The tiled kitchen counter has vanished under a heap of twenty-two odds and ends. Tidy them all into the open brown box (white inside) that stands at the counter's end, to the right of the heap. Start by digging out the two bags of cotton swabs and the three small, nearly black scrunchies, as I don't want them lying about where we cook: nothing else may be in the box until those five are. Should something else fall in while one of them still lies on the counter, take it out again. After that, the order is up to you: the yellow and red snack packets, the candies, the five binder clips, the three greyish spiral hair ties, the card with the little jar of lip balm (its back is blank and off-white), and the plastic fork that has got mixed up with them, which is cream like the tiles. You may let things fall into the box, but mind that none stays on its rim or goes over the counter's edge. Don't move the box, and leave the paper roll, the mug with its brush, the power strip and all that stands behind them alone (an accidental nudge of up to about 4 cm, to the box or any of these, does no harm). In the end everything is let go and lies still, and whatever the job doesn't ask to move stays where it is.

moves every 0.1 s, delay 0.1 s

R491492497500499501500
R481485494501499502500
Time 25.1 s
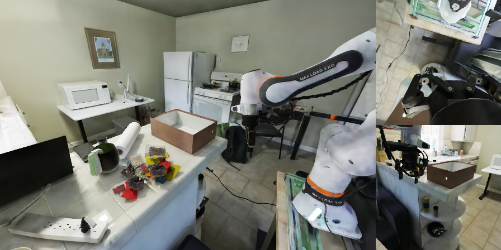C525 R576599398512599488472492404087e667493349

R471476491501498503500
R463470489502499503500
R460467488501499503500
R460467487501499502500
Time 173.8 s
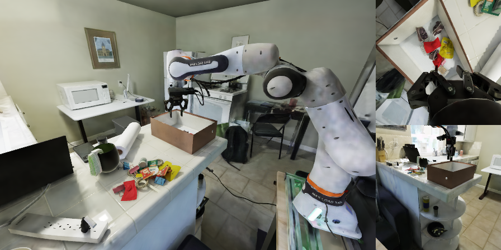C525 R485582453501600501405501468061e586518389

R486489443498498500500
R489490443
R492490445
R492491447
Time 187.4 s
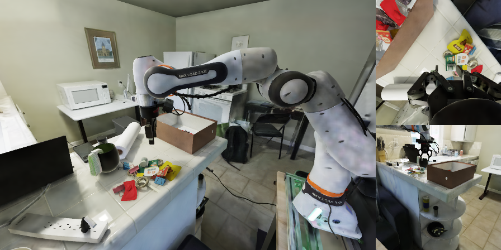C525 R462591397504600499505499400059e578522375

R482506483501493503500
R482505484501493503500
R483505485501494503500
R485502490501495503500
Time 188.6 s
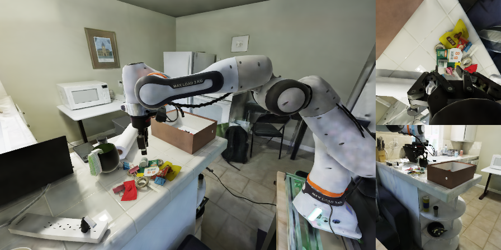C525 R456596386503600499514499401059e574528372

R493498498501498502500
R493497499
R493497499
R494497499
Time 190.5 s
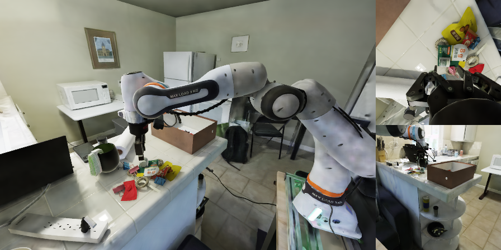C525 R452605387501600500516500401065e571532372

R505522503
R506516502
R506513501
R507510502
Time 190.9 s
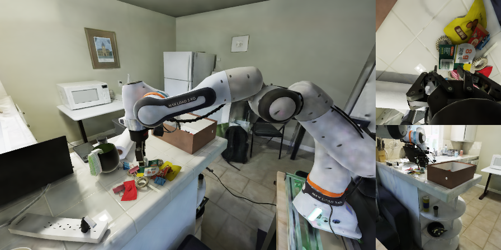C525 R451612388500600500516500401065e570534373

R507510502
R507510502
R507511502
R506509502
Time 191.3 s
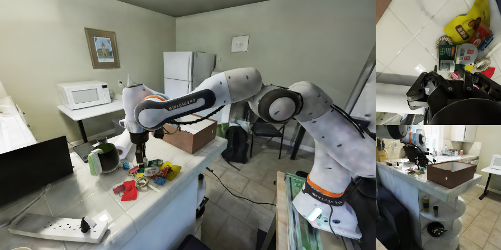C525 R451614388500600500516500401065e570534373

R506507502500500499460
R506505502500500499460
R506504502500500499460
R506503502500500499460
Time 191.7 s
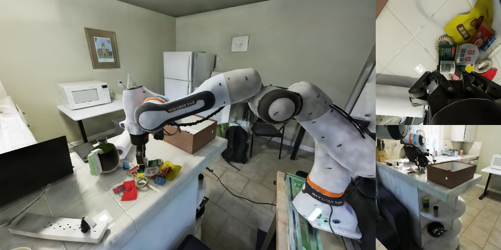C525 R451615388500600500517500401047e570535373

R507504501500500499460
R507505501500500499460
R507505501500500499460
R507504501500500499460
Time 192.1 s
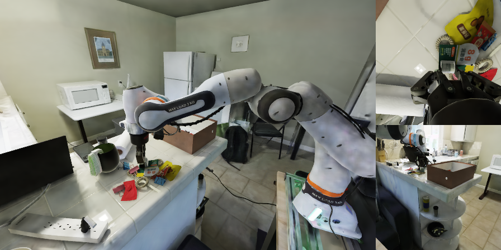C525 R451615388500600501517501401040e570535373

R507504501
R507504501
R507504501
R507504501
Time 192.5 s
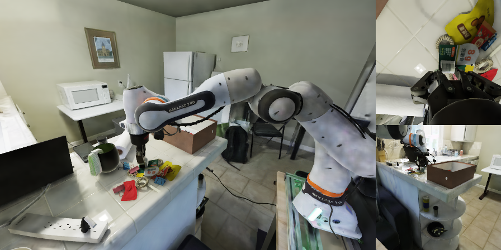C525 R451615388500600501517501401040e570534373

R507504501
R507504501
R511498506
R515493510
R515476511
R514458509
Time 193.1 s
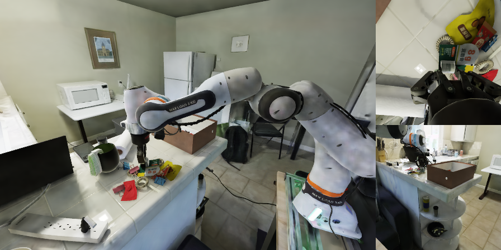C525 R452615389500600501517501401040e571533373

R511438505
R511425500
R510418500499502499490
R508418502499505500490
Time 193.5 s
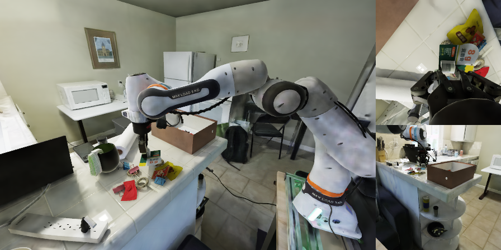C525 R453604392500600501517501401040e573529374

R510431512499506501490
R513445522499508501490
R517462532498509500490
R520472538497510498490
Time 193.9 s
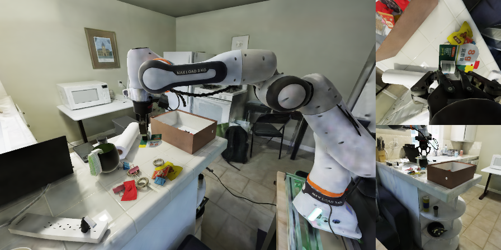C525 R456582397497600503513503401040e576525374

R521478539497510498490
R520480537497510498490
R520480535497510499490
R520480534497510499490
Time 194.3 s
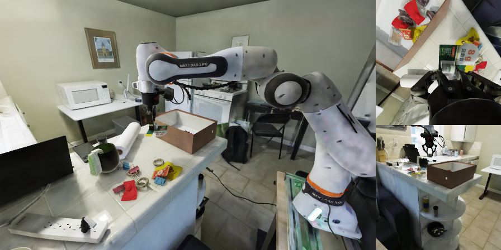C525 R461578411498600504505504400040e578524379

R521482534497510500490
R521484535496510500490
R522487535496510500490
R522490535497510500490
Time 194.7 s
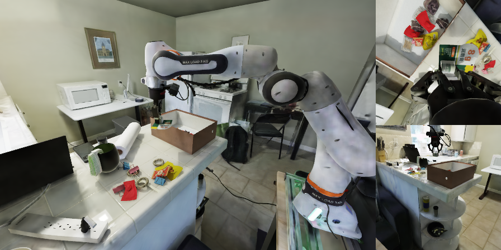C525 R465576425498600504496504400040e580523383

R522492534497510500490
R522493533497510501490
R521494533497509501490
R520494534497509501490
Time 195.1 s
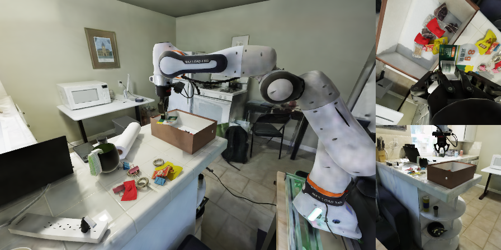C525 R471576439498600504488504401040e582522388

R519495535497509502490
R517497535498509502490
R516500536498508503490
R514503536498508503490
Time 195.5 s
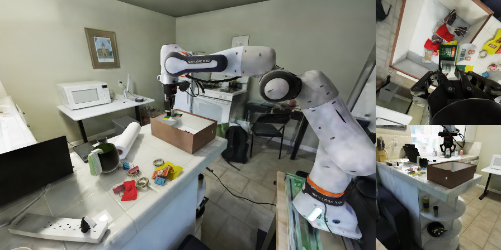C525 R478576452499600504479504402040e584522392

R513505536498507503490
R512506536498507503490
R509506533498506503525
R506506529498504503525
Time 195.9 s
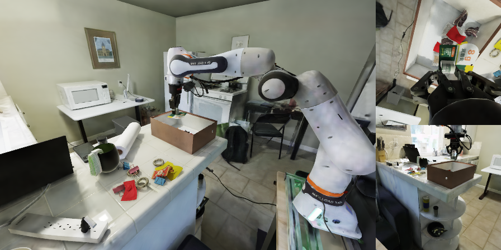C525 R484579465498600505472504404040e586523396

R500501517498502503525
R495496507498501503518
R491491500499500503509
R490490497
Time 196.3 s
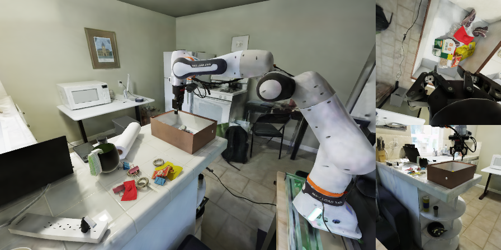C525 R488581472498600504469503405065e587524399

R488491486499501502500
R486493475498503502500
R484494461498505501500
R484494452498507501500
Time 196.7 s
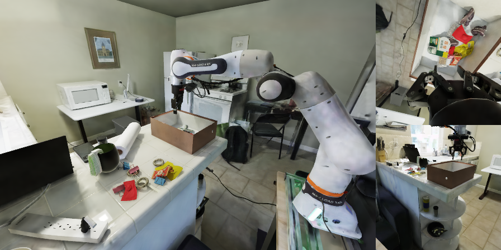C525 R486580469498600504469503405066e586524398

R486494446498509501500
R490493444498510501500
R494492445498510500510
R496492446498511500510
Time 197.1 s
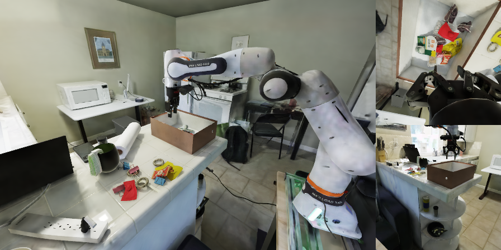C525 R480581456498600504463503407067e585521392

R496493447498511500507
R496494447499512500500
R496496447499512500500
R496498447499512499500
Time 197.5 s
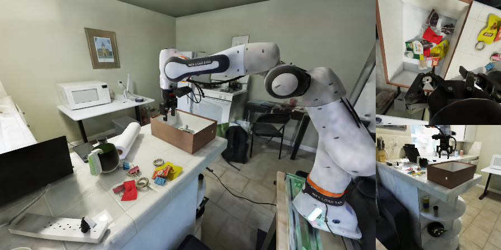C525 R476581441498600502455502411076e586517387

R496500449499512499500
R495502450499512499500
R495505451499512500500
R495507452499512500500
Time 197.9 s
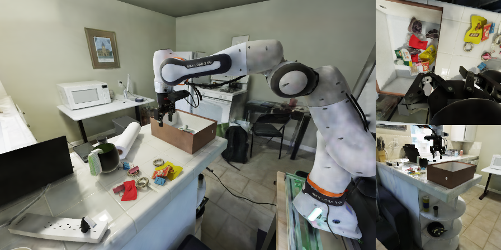C525 R473583426500600501447501415076e585515381

R495509452499512500500
R496510453499511500500
R495513453499511500500
R496514456499511500500
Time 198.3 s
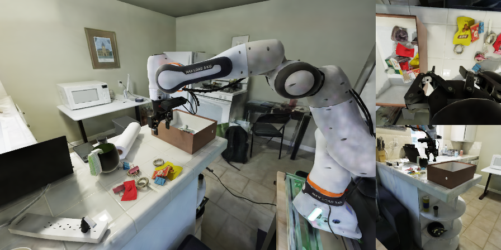C525 R470589413501600501439501421076e585515377

R498508467499509500500
R498507471499507500500
R498505475499507501500
R497505476499507501500
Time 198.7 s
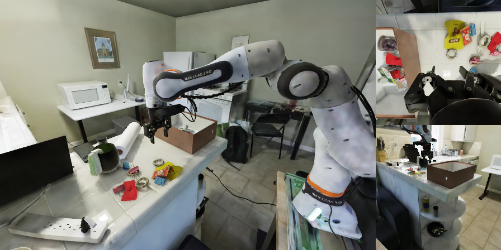C525 R469594404502600500434501425076e584515374

R497505477499506501500
R498501482499505501500
R498500485499504501500
R498499486499504501500
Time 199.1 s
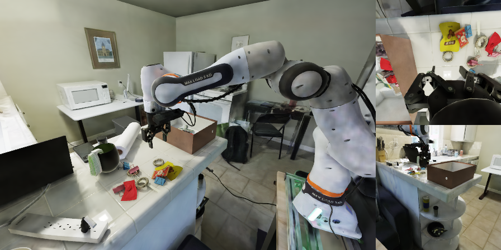C525 R468597399502600500432501427076e583515373

R498500486499504501500
R498500485499504500500
R498500485499504500500
R497500485499504501500
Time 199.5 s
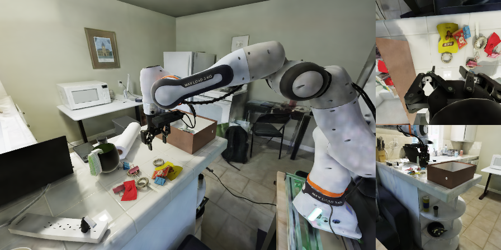C525 R468598397502600500431501428076e583515372

R497500487499504501500
R497499489499504501500
R498497491499503500500
R498496493499503501500
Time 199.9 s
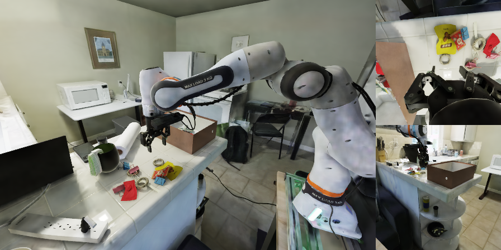C525 R468599395502600500430501429076e583515371

R497496493
R498496493
R498496494
R499496495
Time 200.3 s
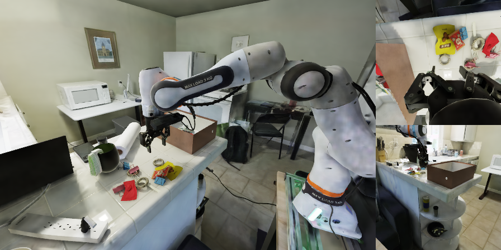C525 R467599394501600500429501430076e583515371

R499496497
R500496499
R500496499
R500497500
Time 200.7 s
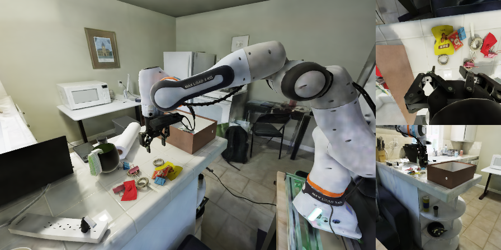C525 R467599393501600500428500430076e583515371

hold
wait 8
R502511501
R502521501
R503533501
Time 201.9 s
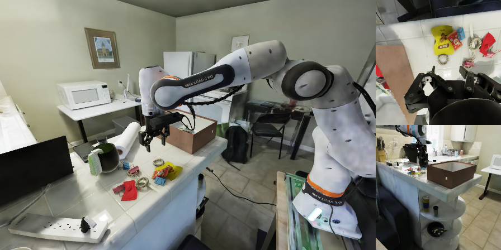C525 R467599393501600499428500431076e583515371

R501541502
R499534502
R498532502
R497528501
